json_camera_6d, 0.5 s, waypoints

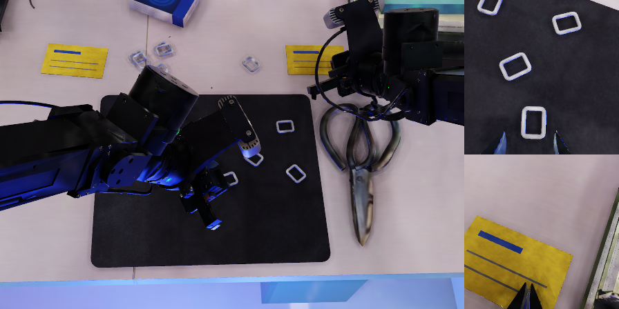R 157 -134 856, -34 -27 90, 91 -35 24, 0. L -20 27 744, 50 17 85, 42 81 -41, 31. Camera 703, 5 -46 -89
{"right": {"position": [0.157, -0.134, 0.856], "rotation": [-0.250, -0.898, -0.363, 0.907, -0.348, 0.236], "gripper": 0.000}, "left": {"position": [-0.020, 0.027, 0.744], "rotation": [0.753, -0.567, -0.334, 0.424, 0.806, -0.414], "gripper": 0.031}}

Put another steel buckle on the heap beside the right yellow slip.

{"right": {"position": [0.158, -0.125, 0.862], "rotation": [-0.251, -0.909, -0.331, 0.910, -0.338, 0.238], "gripper": 0.000}, "left": {"position": [-0.019, 0.026, 0.743], "rotation": [0.743, -0.565, -0.359, 0.424, 0.812, -0.401], "gripper": 0.031}}
